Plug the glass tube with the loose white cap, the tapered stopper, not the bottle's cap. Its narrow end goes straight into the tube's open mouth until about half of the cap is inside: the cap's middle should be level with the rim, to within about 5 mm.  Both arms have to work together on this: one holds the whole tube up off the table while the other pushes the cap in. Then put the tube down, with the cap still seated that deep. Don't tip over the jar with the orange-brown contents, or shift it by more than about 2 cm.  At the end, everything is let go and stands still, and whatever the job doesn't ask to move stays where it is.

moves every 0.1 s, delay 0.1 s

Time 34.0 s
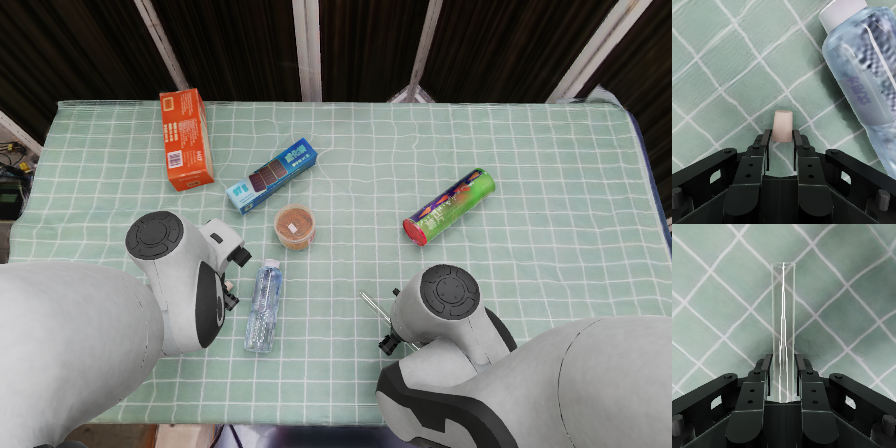C569 R532706274498600500430499429019e556549218 L445706290499600501578502437017e449551227

R503432499509481493490 L505463497491509496490
R499431500511478491490 L505462498489510495490
R492432501512477491490 L504461500488511496490
R480440505512477491490 L506461502488512496490
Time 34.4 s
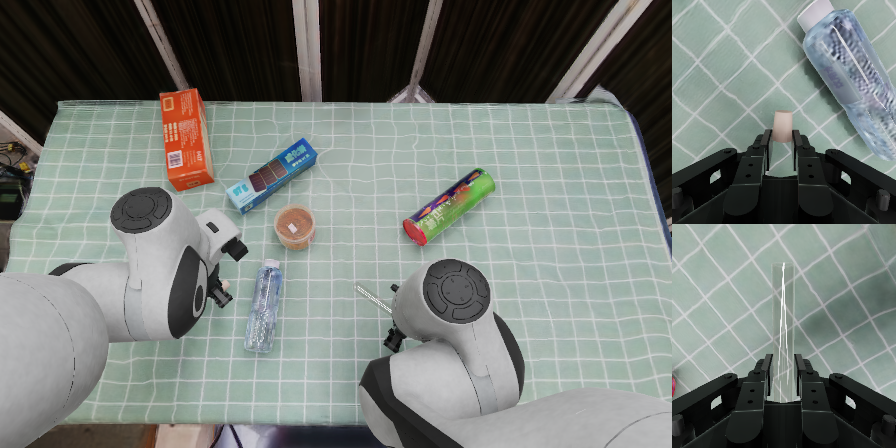C569 R531690277501600508444507417019e552544200 L445697289501600493572494431017e443547220

R471448510512476491490 L506462503488513496490
R471462510510480492490 L509464504488514496490
R474473510507483493490 L511466504488515496490
R484483507503476492490 L515469505488516497490
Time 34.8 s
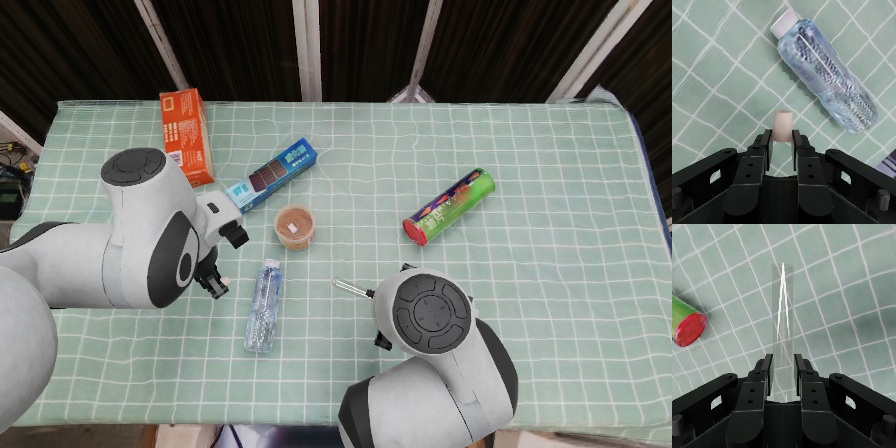C569 R524677280504598522465522409019e550543185 L448686289504598482564484425017e438545215

R491489505500467490490 L520472506488516497490
R495492503498452486490 L527477507488516497490
R497493502497441483490 L531482508488516497490
R497494501496433481490 L534488510487516497490
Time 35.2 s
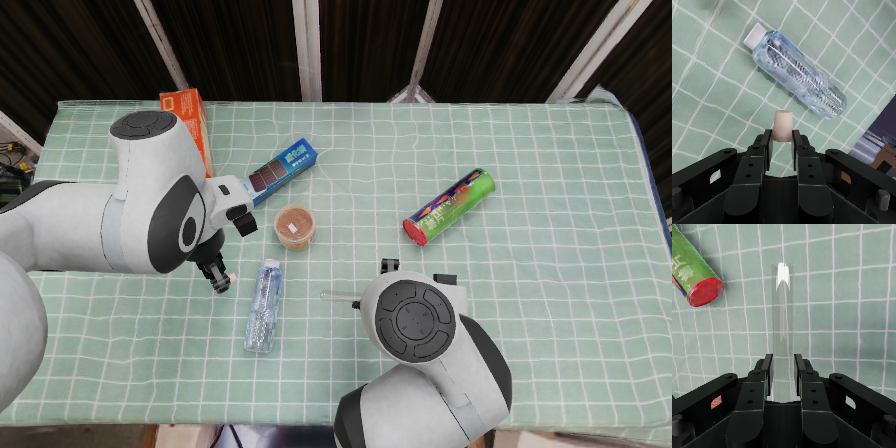C569 R521675282505597525503525403019e550543184 L452678289504596472553474419017e438545214

R497496500495430480490 L537494511487515496490
R497497500494428480490 L538498511486515496490
R497498499494428479490 L539500511486515496490
R497497500494428479490 L540501510486515496490
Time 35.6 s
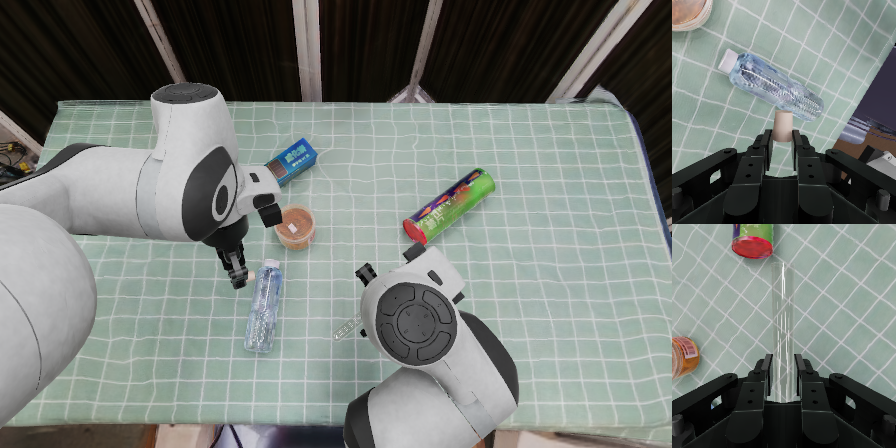C569 R521675282506597526569515430019e553542185 L461674290502593462541465416017e444547218

R497497500494428479490 L541501509486515495490
R497496501494427479490 L542501507485515495490
R497496502495427479490 L542501506485515494490
R497496502495427479490 L542501505485515494490
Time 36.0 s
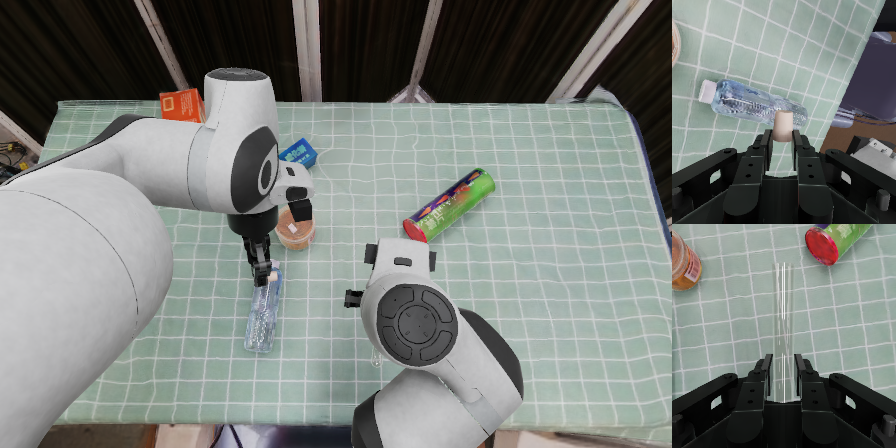C569 R521675281506597525600495496019e556542186 L470673291498588452529455416017e451550225

R497496502495432480490 L540502504486514494490
R498496503496449484490 L532502504489511495490
R498495503497457486490 L529503503491508496490
R498495504497462487490 L526502502492506496490
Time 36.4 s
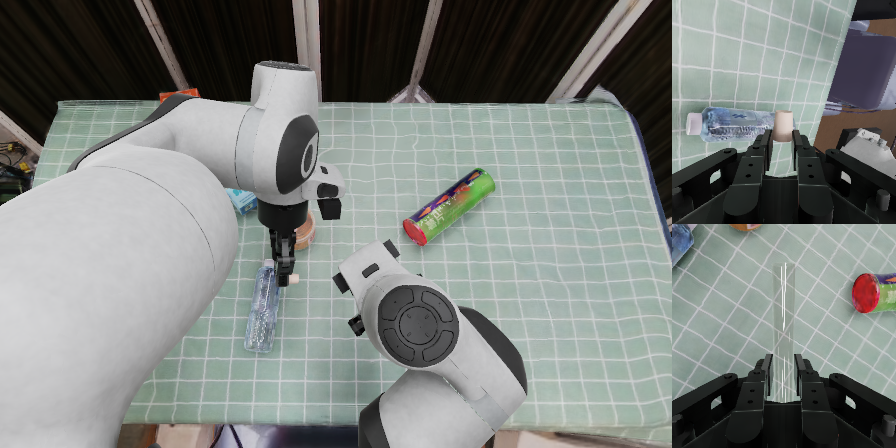C569 R521675281506596526580480557019e558542187 L479673290493583444519446418017e457555230

R498495503497465488490 L525501501493505496490
R498495503497470490490 L524501500494505495490
R498495504498475491490 L522501500494504496490
R498495504498477492490 L521501499495503496490
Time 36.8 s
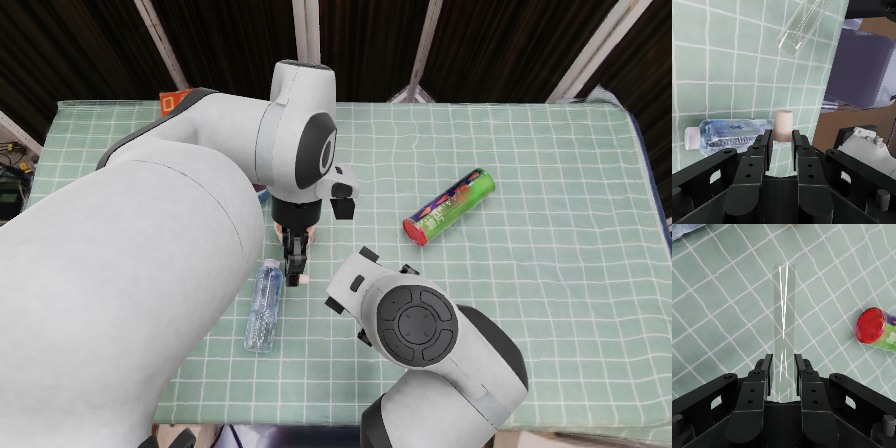C569 R521675281505596526553475581019e559542188 L483673290492581442516444419017e459557232

R498495504498478492490 L521501499495503496490
R498495504498478492490 L521501499496502496490
R498495504499483493490 L520501499496502496490
R498495504499489494490 L517501499496502497490
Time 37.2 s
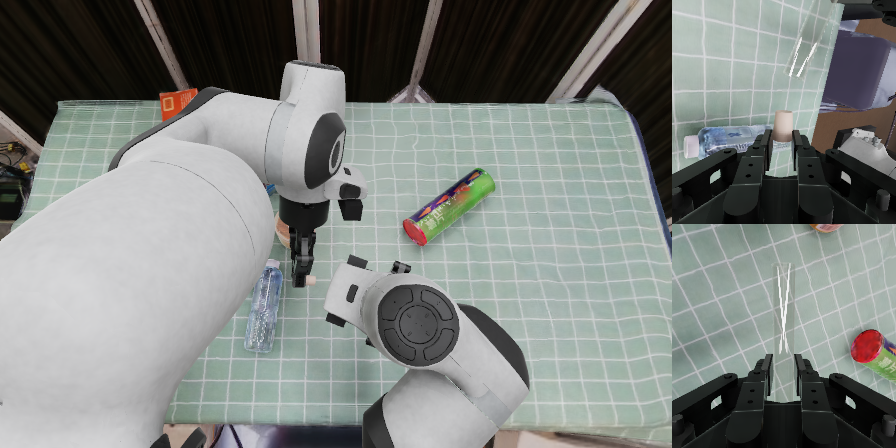C569 R521675281505596526532474591019e560542188 L485673290492581442514443419017e460557232

R498495504499494496490 L514501499496501497490
R499495504499497497490 L513502499496501497490
R499495504499499497490 L512502500496501497490
R499495504 L512502500496501497490
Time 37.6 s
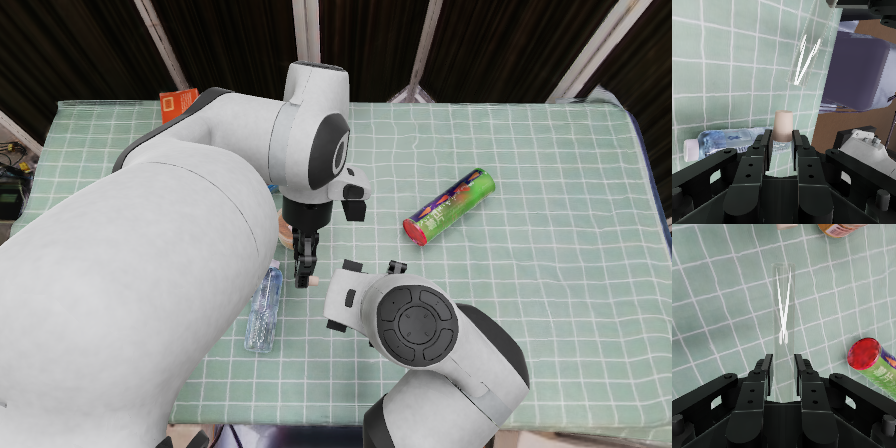C569 R521675281505596526525474593019e560542188 L487673290492581441514443419017e461557232

R498495503 L510502500496501498490
R498497502 L506502501497501498490
L503501502
hold
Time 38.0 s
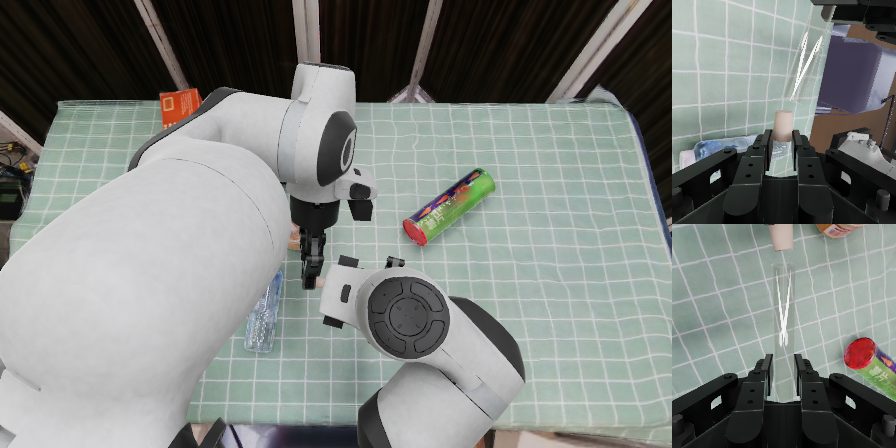C569 R521674282507596525524474593019e560542188 L489673289493579439512440421017e462559234

L499499501
L498498500
L498498499
L499498498
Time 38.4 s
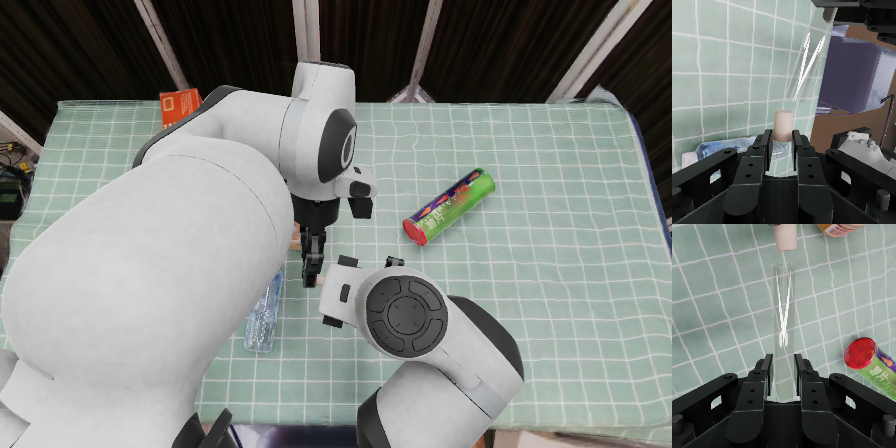C569 R521674282508597525524474593019e560542188 L489673290493578438511439421017e463560235

L500498498
L501498498
L500498498
L500498498
L499498498
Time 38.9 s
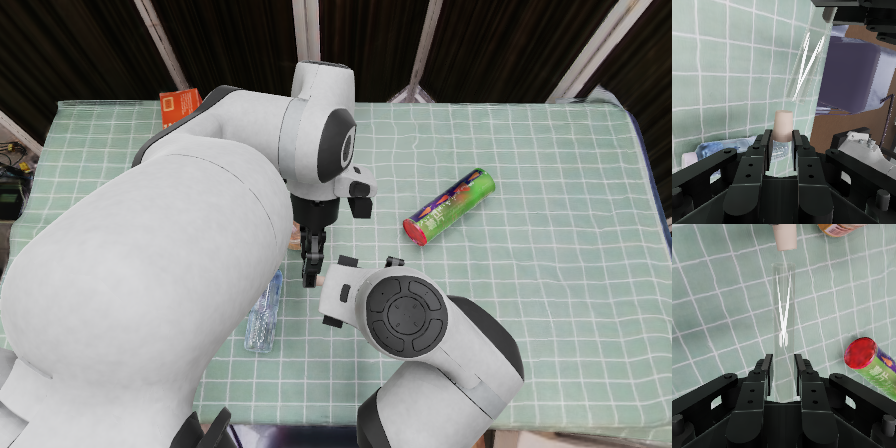C569 R521674282508596525524474593019e560542188 L489673290493578438511439421017e463560235

L499499498
L499500498
L499500498
L499501498
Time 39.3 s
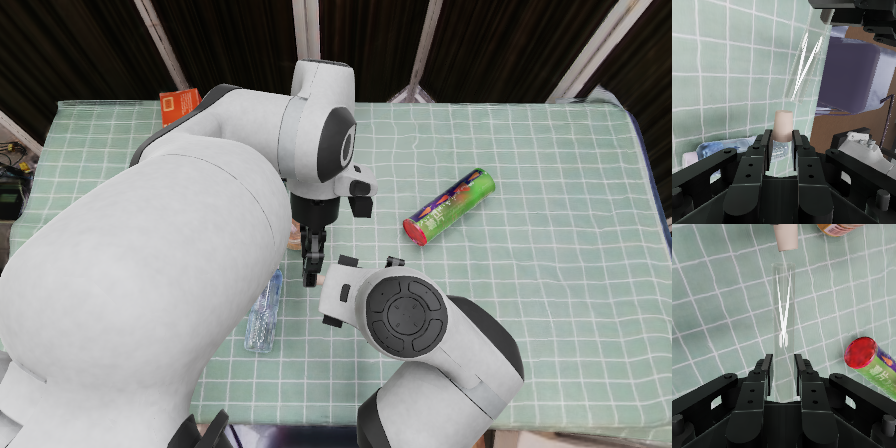C569 R521674282508596525525474593019e560542188 L490673290493579439511439421017e462559235

L499501498
L499501498
hold
hold
hold
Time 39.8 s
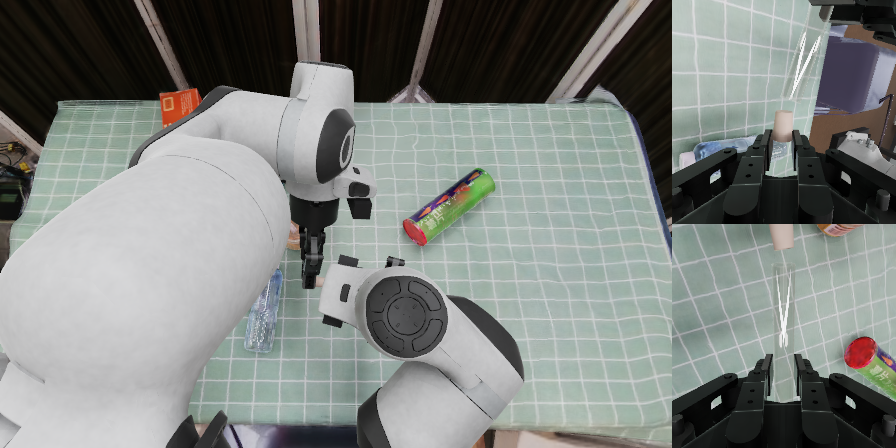C569 R521674282508596525525474593019e560542188 L489673290493578438511439422017e462559234

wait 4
L502500500501498504490
L505499499501497507490
L505499499501497507490
L507499499501499506490
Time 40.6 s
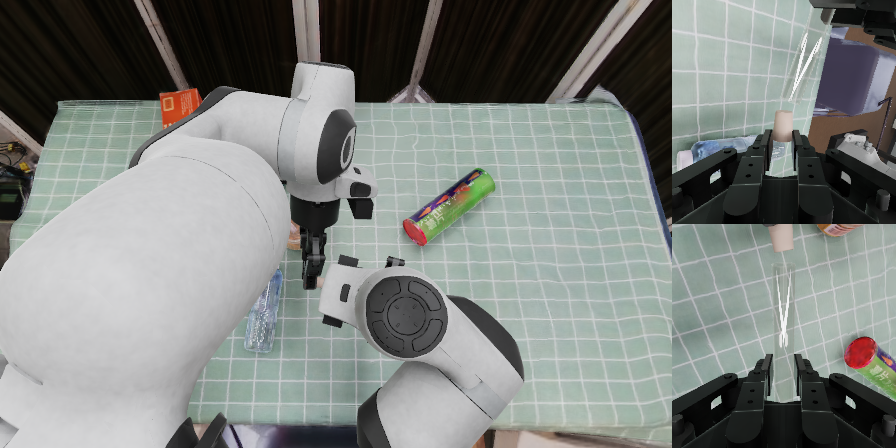C569 R521674282508596525525474593019e560542188 L490673289493578438515439422017e462559234

L507499499501500504490
L505499501500501503490
L502499502
L501499503
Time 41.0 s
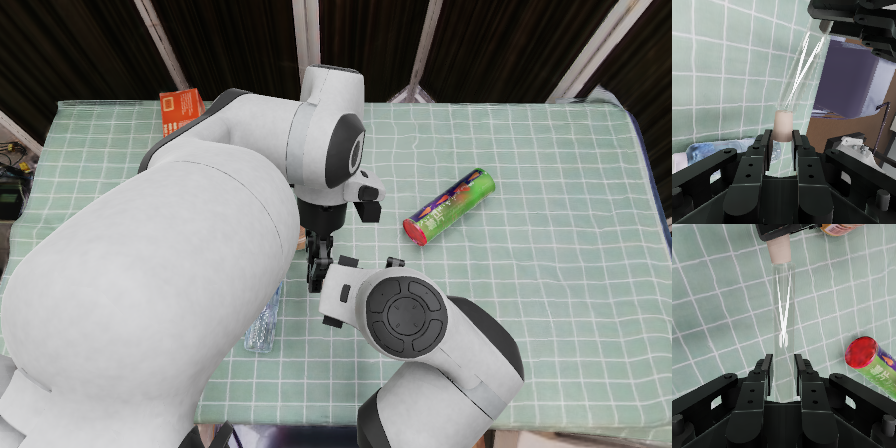C569 R521674282508597525525474593019e560542188 L492673288492578438517440422017e463559234

L501499503
L501499503
L501499503
L501499503
L500499503
L499499503
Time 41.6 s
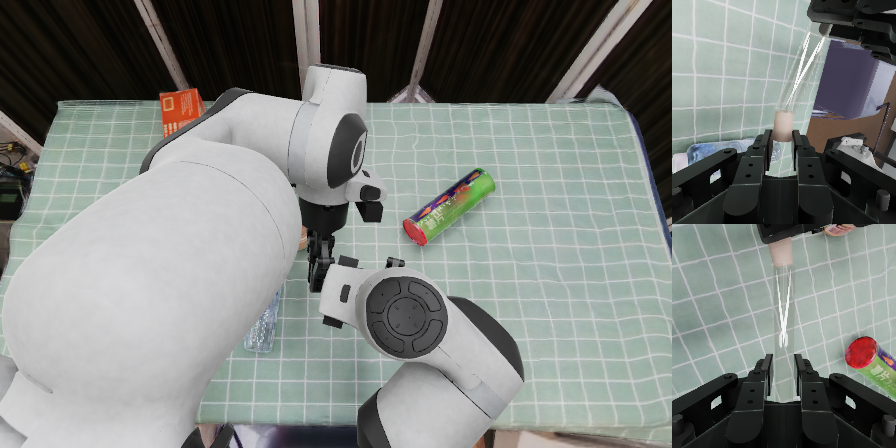C569 R521674282508597525525474593019e560542188 L492673288491578439517440422017e463559234

L498501502
L498502502
L499502502
L499502501
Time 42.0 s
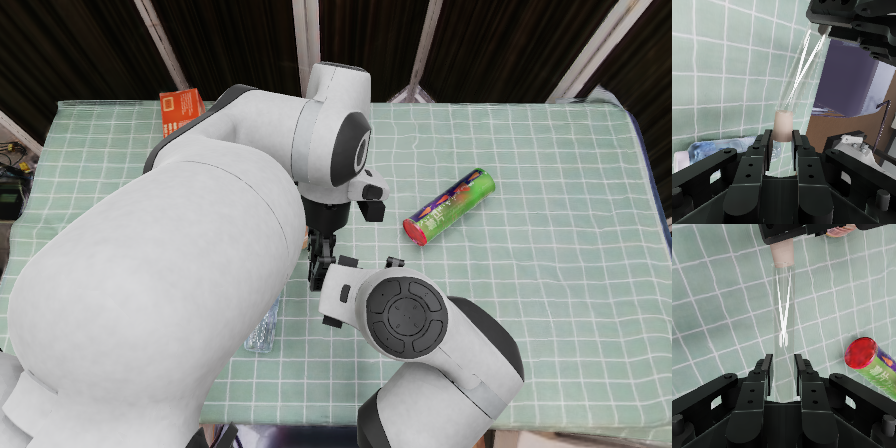C569 R521674282507596525525474593019e560542188 L492672288490578438517440422017e464559234

hold
hold
hold
hold
hold
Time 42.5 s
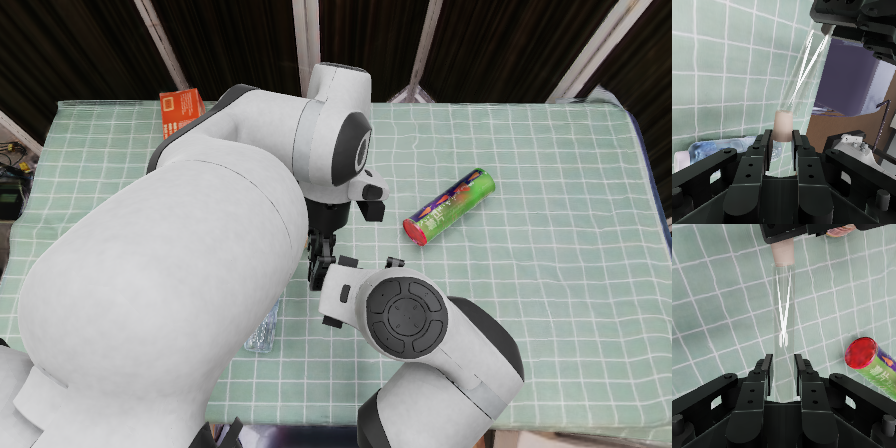C569 R521674282507596525525474593019e560542188 L492673289490578438518440422017e464560234

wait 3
L501499498
L502498497500502498490
L504499497499506495490
L505499498498511491490
L507501499497515487490
L509502501497518485490
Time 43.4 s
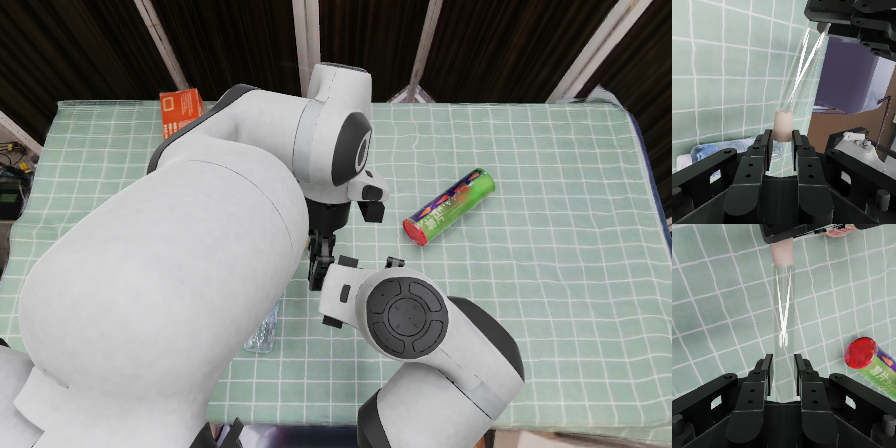C569 R521674282507596525525474593019e560542188 L492673289490578438511439421017e464560234

L508502501497513488490
L508503501497511489490
L509503501497511490490
L510502500497508492490
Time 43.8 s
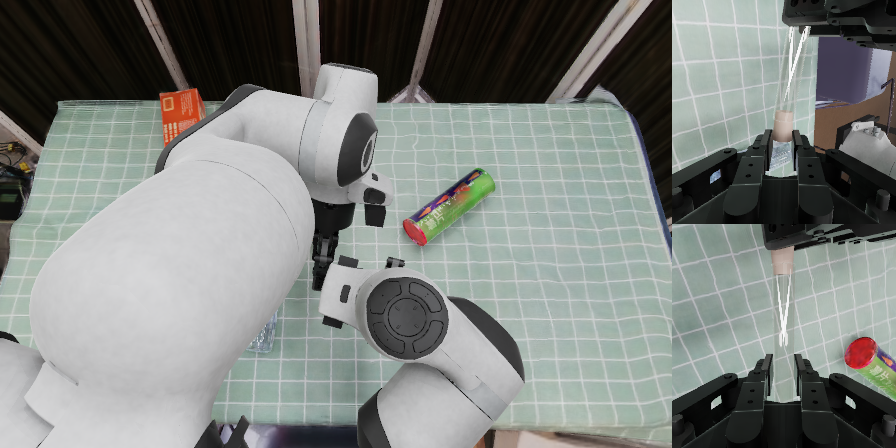C569 R521674282507596525525474593019e560542188 L494673289489578438495437422017e465561235

L511501499498505494490
L508501499498503496490
L506500499498502497490
L505500499498501497490
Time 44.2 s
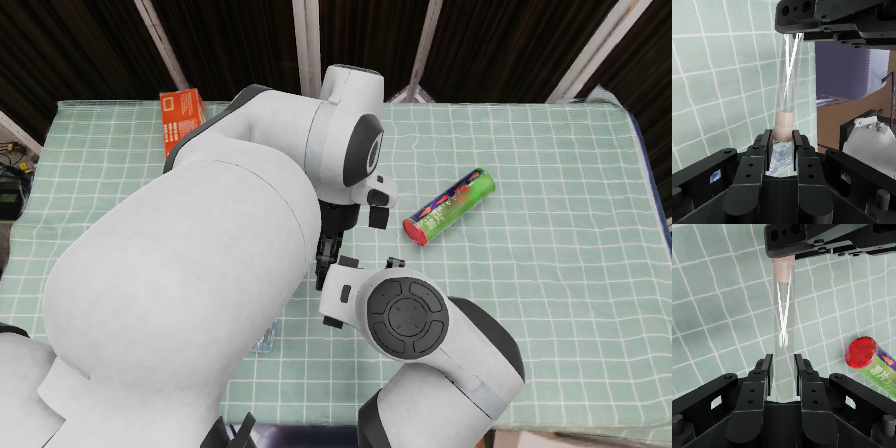C569 R521674282507596525525474593019e560542188 L496674289489578438489437423017e465561236

L505500499499501497490
L505500499499501497490
L505500499499501497490
L505500499499501497490
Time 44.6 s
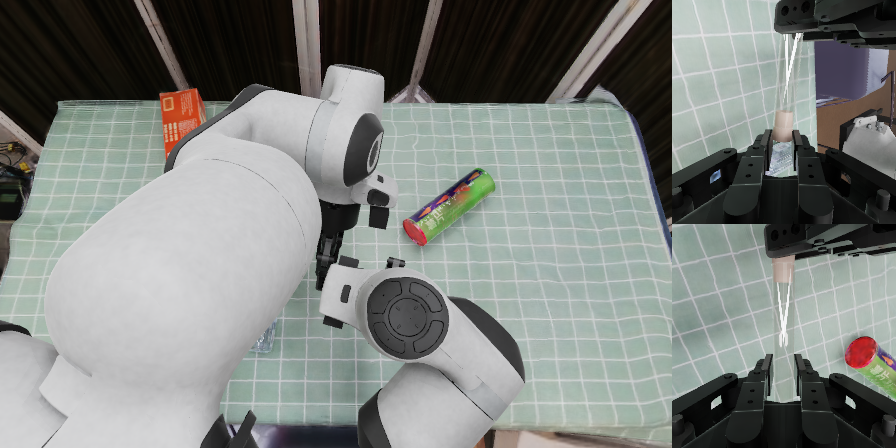C569 R521674282507596525525474593019e560542188 L496674289489577438488437423017e465561236

L505500499
L504500499
L504500499
L504499499
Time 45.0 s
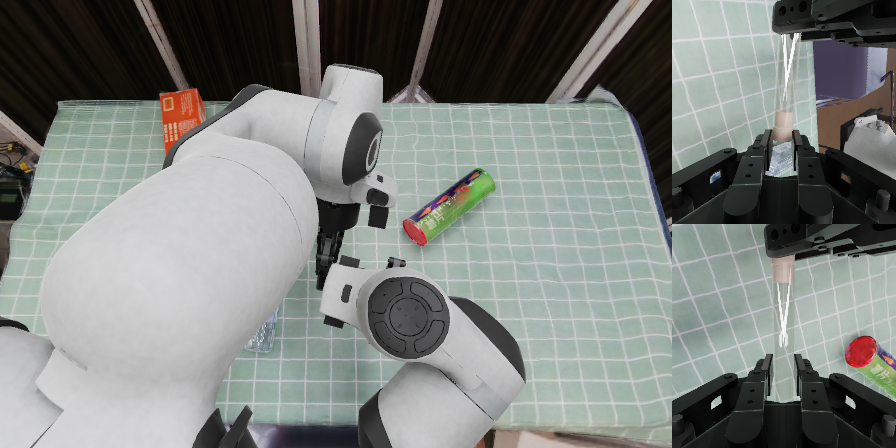C569 R521674282508596525525474593019e560542188 L496674289490577437487436424017e465562236

L503499499
R498499501 L503499499
R498499501 L503499499500499500527
R498499501 L503499499500499500527
R498499501 L503499499500499500527
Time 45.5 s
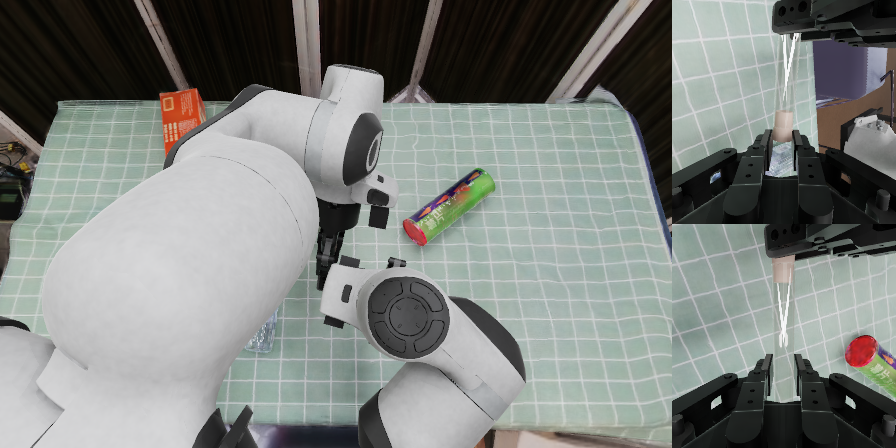C569 R521674282508596525525474593019e560542188 L497674289490577437486436424021e465562236

L499500500500500501520
L494500501500499501512
L493501501
L493501501
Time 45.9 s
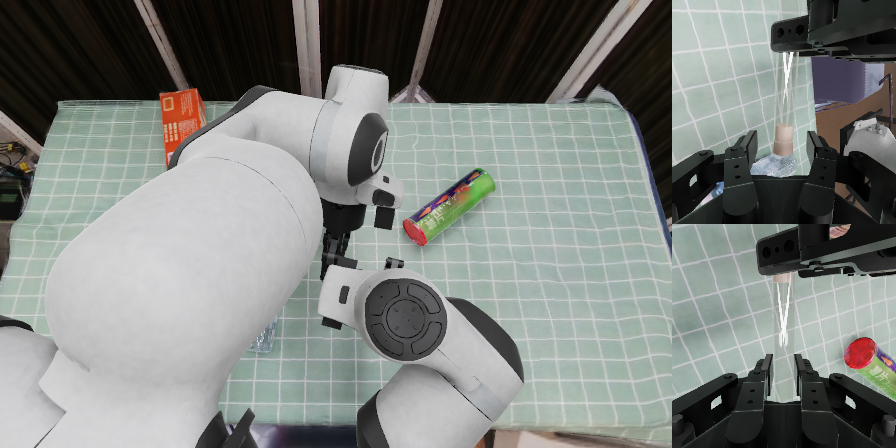C569 R521674282508596526524473593019e560542188 L498673288491577437485436424045e465562236

L494501501
L495501500
L497501499
L498501499
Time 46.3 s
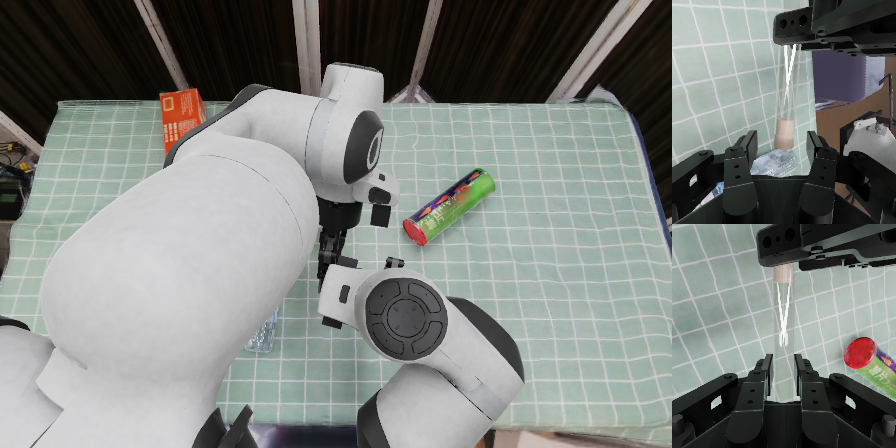C569 R521674282508596526525473593019e560542188 L497673289491577437486436424045e465562236

L499501498
hold
L493500500500500501540
L486499503500500501540
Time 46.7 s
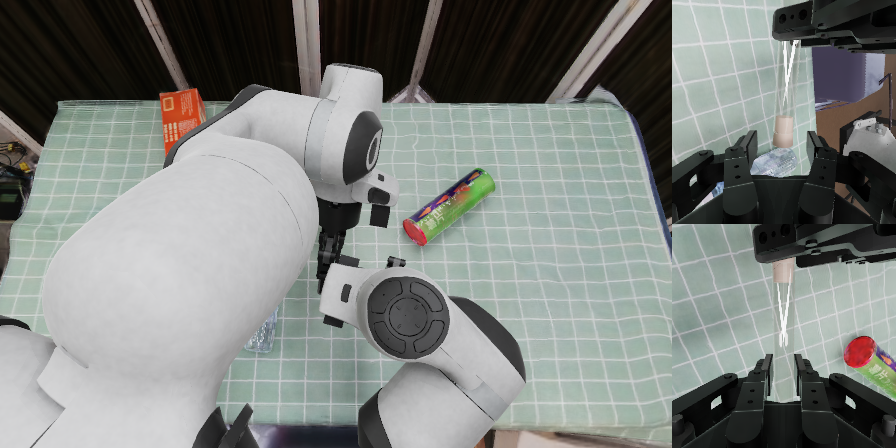C569 R521674282508596525525473593019e560542188 L497674289491577437487436424046e465562237

R499507500498500501490 L472496507501501501537
R499512500497500501490 L461492510501501500529
R499516500495500502490 L456489510500501499521
R498529500493499503490 L455483509500502498513
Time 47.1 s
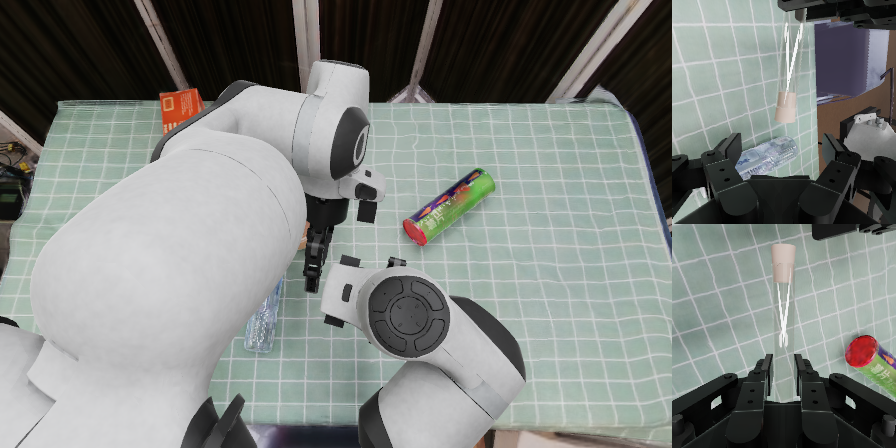C569 R522675282508597524526474593019e560542189 L490674291490577437489436424076e463561237

R497540500491499503490 L457479507500502498500
R497550501490499503490 L459476507501503498500
R497543502491499502490 L470480503501503498500
R497544503491499502490 L477482502501503498500
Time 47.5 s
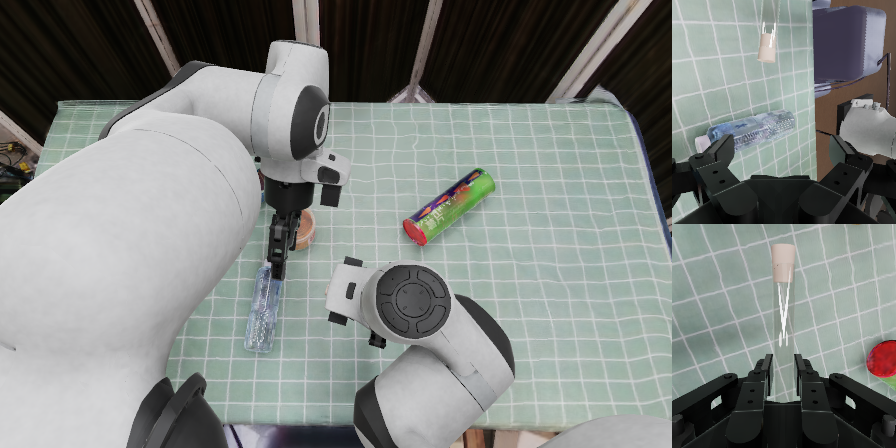C569 R522684281505598517527483595019e556543198 L478669295491576436490435424085e459560237

R496541504492498503490 L483486500501504498500
R496539504493498503490 L485488499501504498500
R497536504494498502490 L487489499501504498500
R497532503495498502490 L488490499500503498500
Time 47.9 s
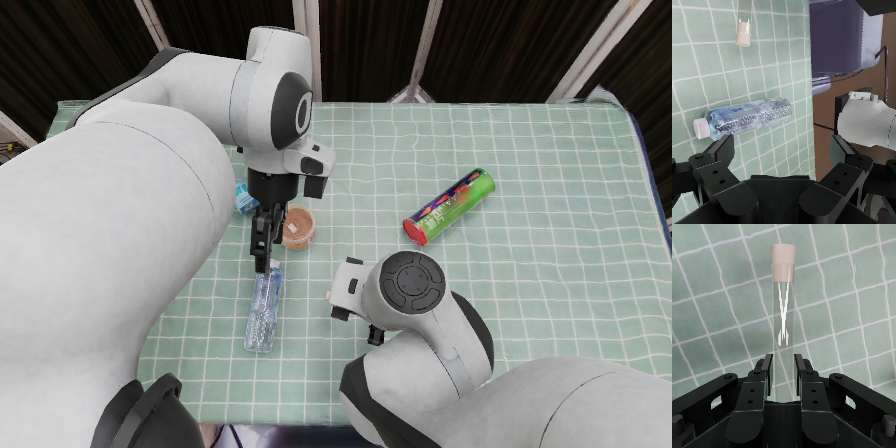C569 R522695281502600509527491596019e550546209 L473666296491577437489436424085e457558237

R496527503495499502490 L490492498500503498500
R496522503496499502490 L492493498500503499500
R498518503497499501490 L494495498501503499500
R498515503 L496495498501503499500
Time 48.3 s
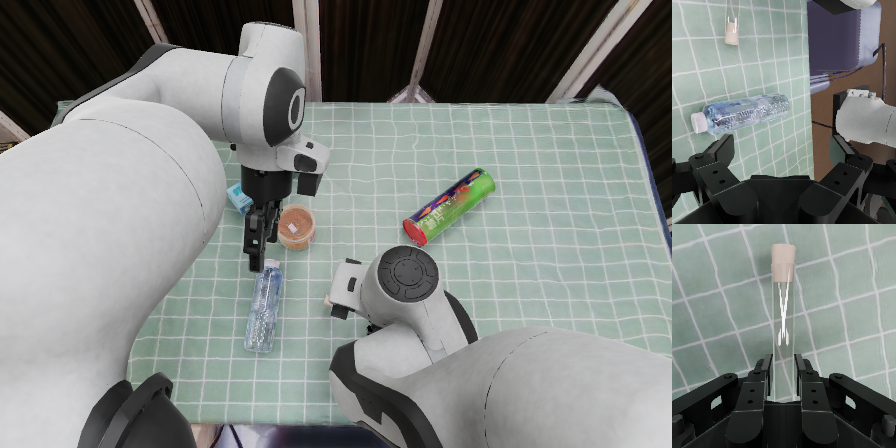C569 R521702281501600504527496596019e546549216 L471665296491576436489436424085e456558236

R498514503498499502490 L496495498501503498500
R498513502498499502490 L497495498501503498500
R499513502497499502490 L497496498501503499500
R499511502 L498497499
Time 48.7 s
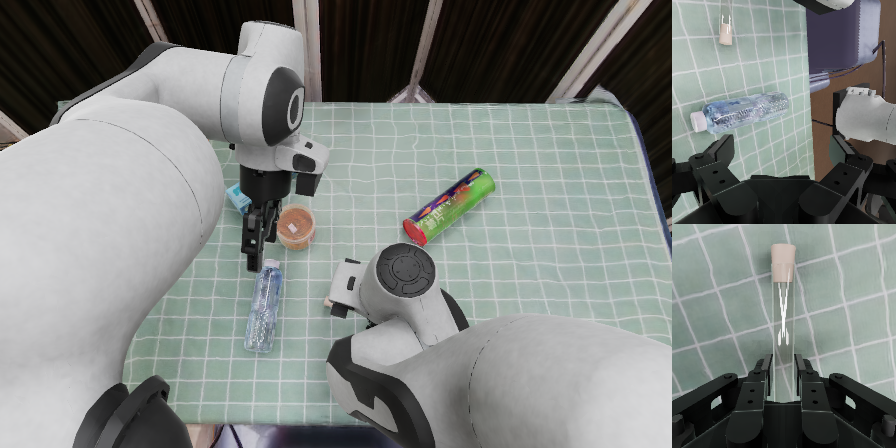C569 R521705281501600502527498596019e545551220 L471664296490577437488436424085e456558236

R498508502
R498506501
R498504501 L501502500
R498503500 L501503501
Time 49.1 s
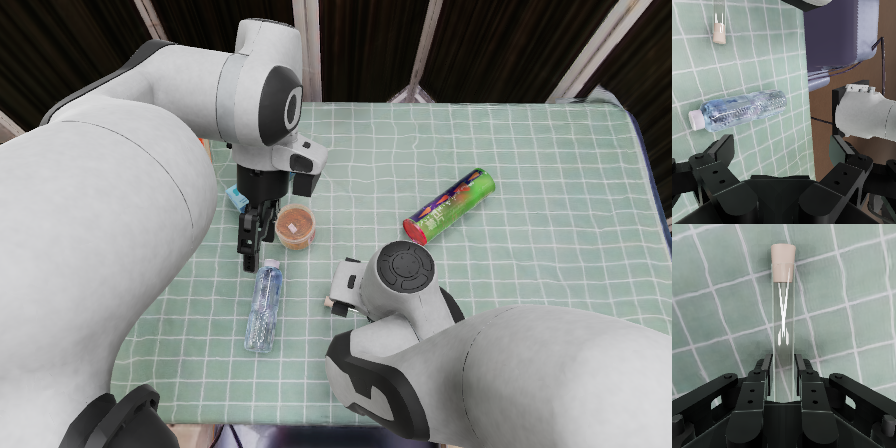C569 R521707281501600501526499596019e544552222 L470663296490577437487436424085e455557235

R498502500 L501502501
R499502501 L502502502
R500502501 L502502502
L501502502
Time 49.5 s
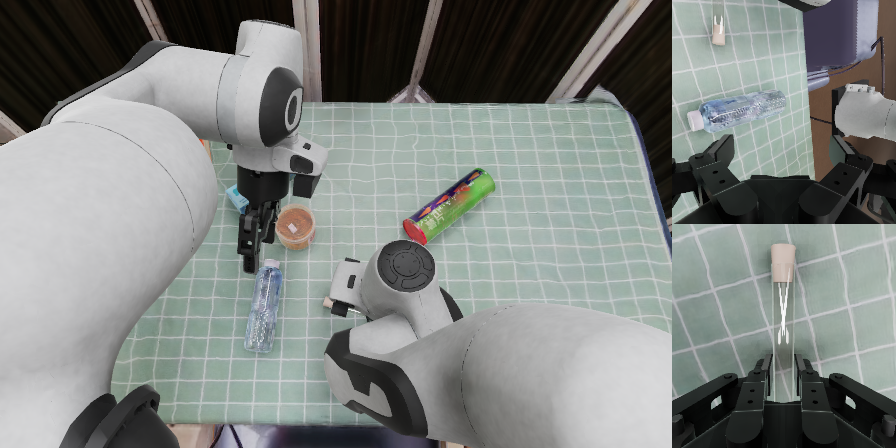C569 R521707281500600500526500597019e544552222 L470663295490577437486436424085e455557235

L500502502
L500502502
L500501502
hold
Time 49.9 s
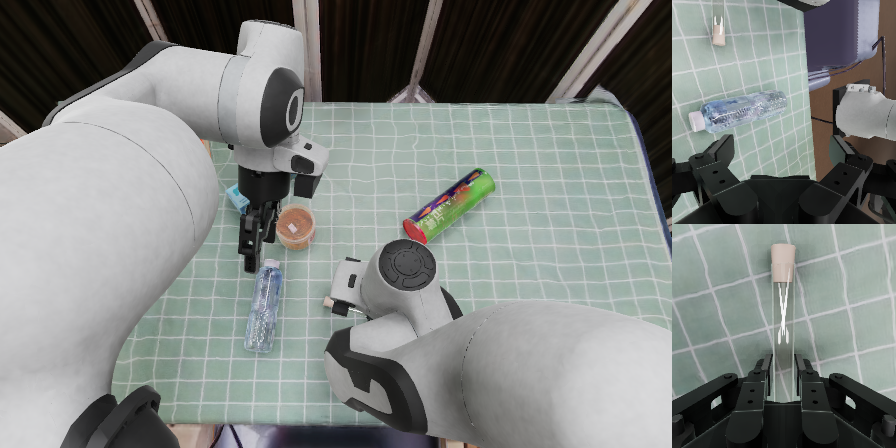C569 R521707282499600500526500597019e544552223 L470663296490577437486436424085e455557235

hold
R500500499500500500521
R500500499500500500521
R500500499500500500521
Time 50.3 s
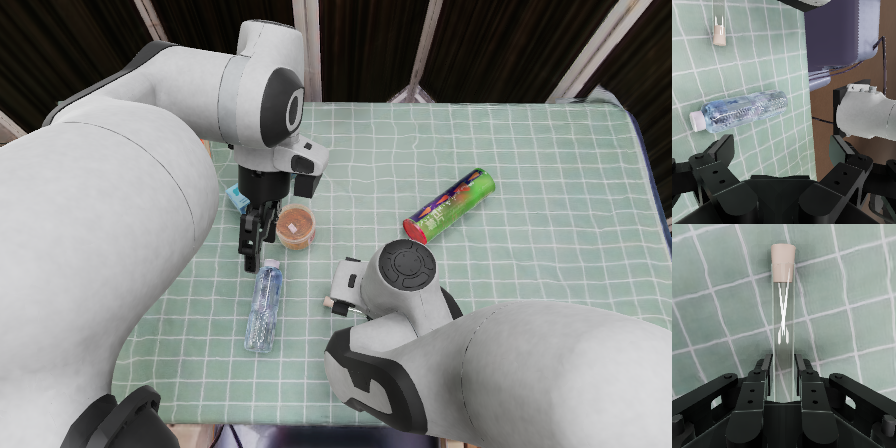C569 R521707282499600500526500597023e544552223 L470663296490577437486437424085e455557235

R500500499500500500513
hold
hold
hold
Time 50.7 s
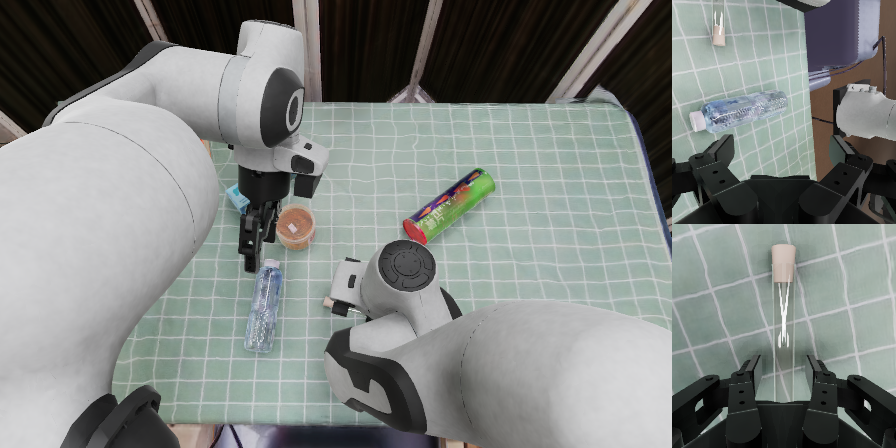C569 R521708282499600500526500597040e544552223 L470664296490577437486436424085e455557235

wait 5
R500489500500500500510
R500479500500500500510
R500457499500500500540
R501437498500500500535
R502426496500500500533
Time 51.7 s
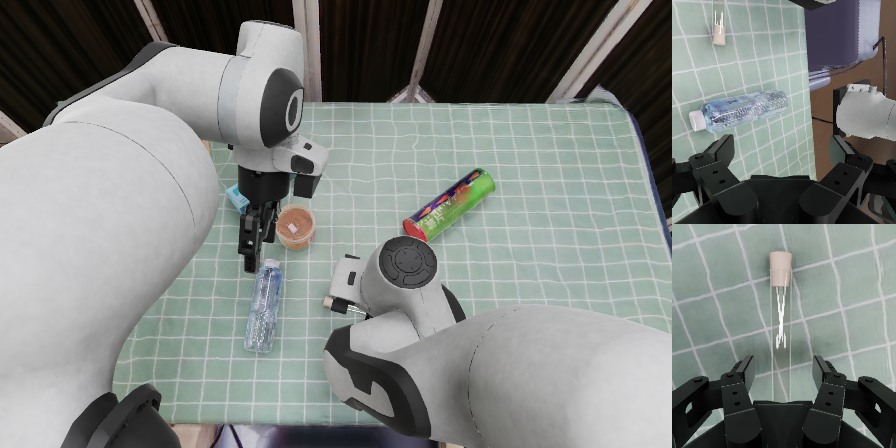C569 R520703283499600501526499597057e546550219 L470664296490577437486436424085e455557235

R503423495500500499523
R505444492500500499514
R507466491500501498505
R508485490
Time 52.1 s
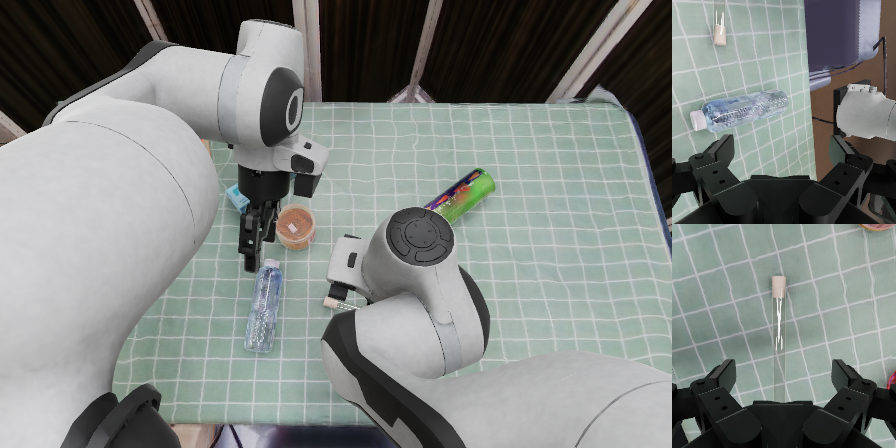C569 R519685284497600502525499597085e552544204 L470663296490577437487437424085e455557235

R509496490498501497500
R508499492498501497500
R507499494499501497500
R506497496
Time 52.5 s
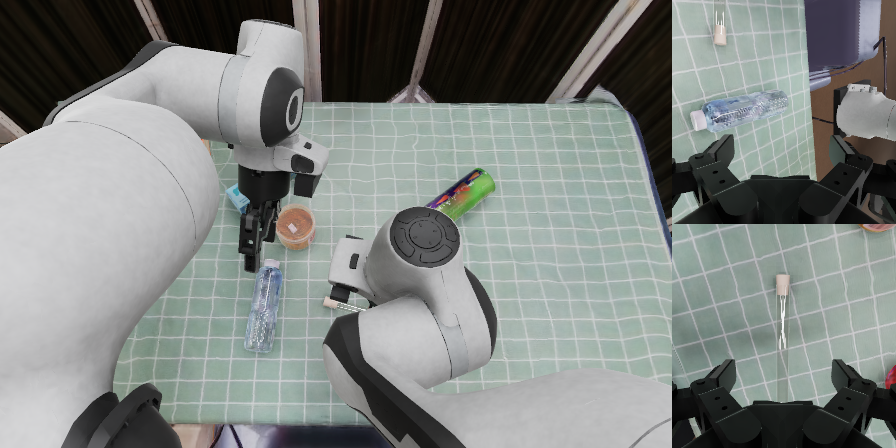C569 R519683282498600501525499597085e554544201 L470664296490577437487437424085e455557235

R504497497
R502496498
R501497499
hold
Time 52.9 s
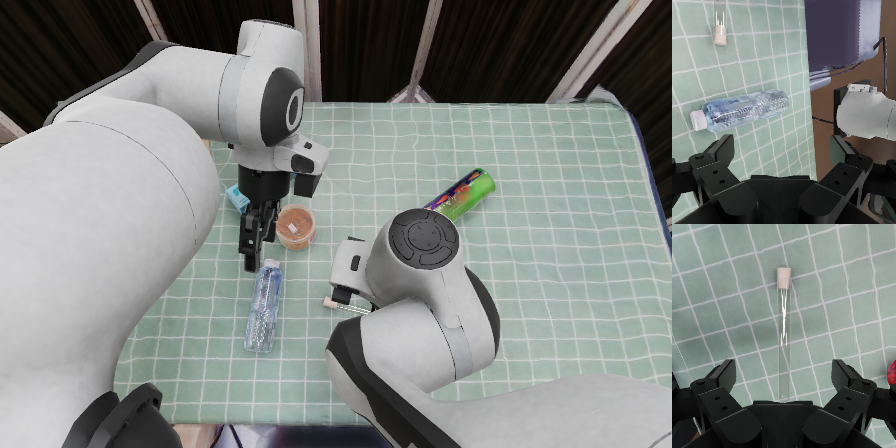C569 R521683282500600501526499597085e554543200 L470664296490577437487437424085e455557235

hold
hold
hold
hold
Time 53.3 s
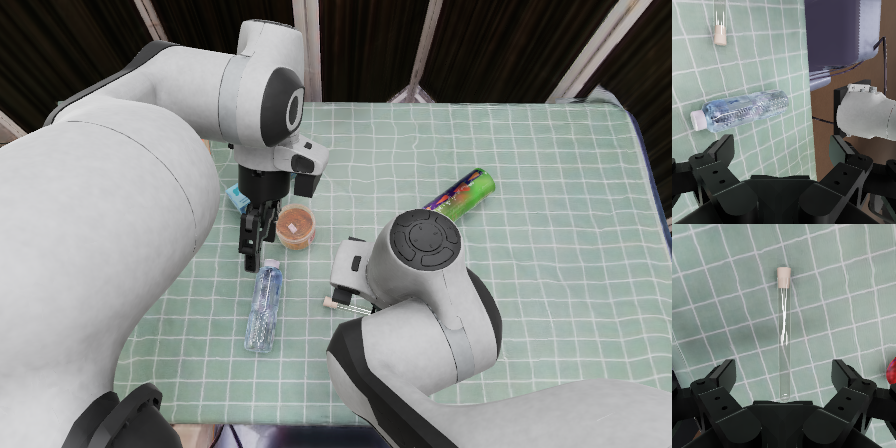C569 R521682281500600501526499597085e554543199 L470664296490577437487437424085e455557235

hold
hold
hold
hold
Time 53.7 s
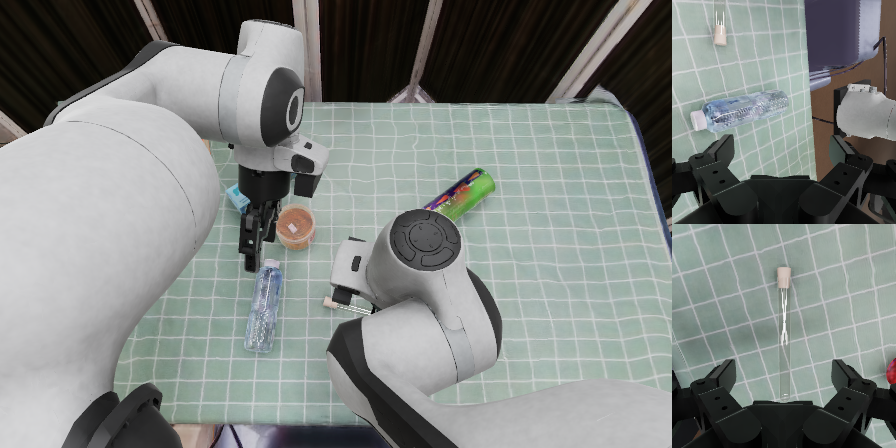C569 R521682281500600501526499597085e554543199 L470664296490577437487437424085e455557235

hold
hold
hold
hold
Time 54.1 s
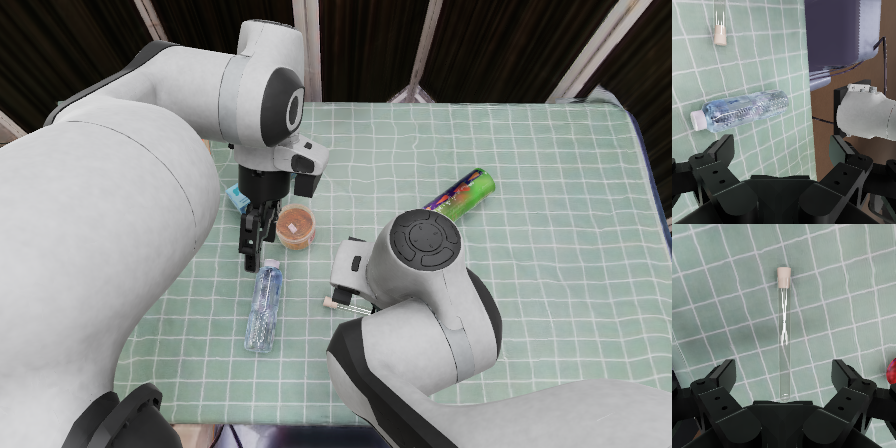C569 R521682281500600501526499597085e554543199 L470664296490577437487437424085e455557235

hold
hold
hold
hold
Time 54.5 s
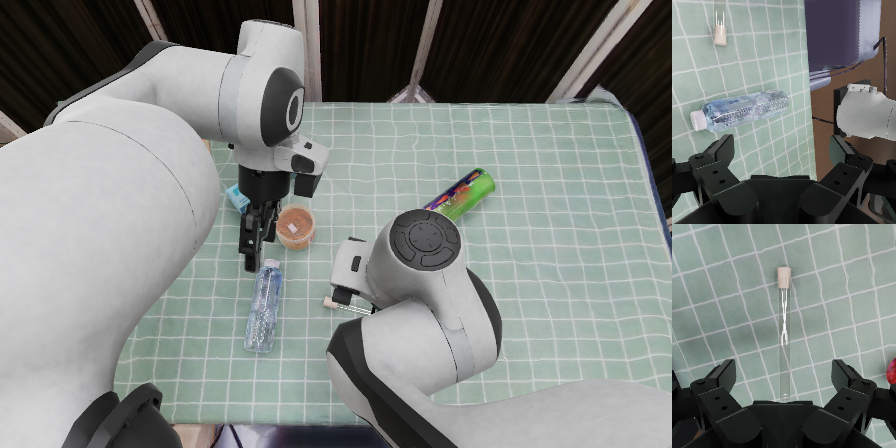C569 R521682281500600501526499597085e554543199 L470664296490577437487437424085e455557235

done
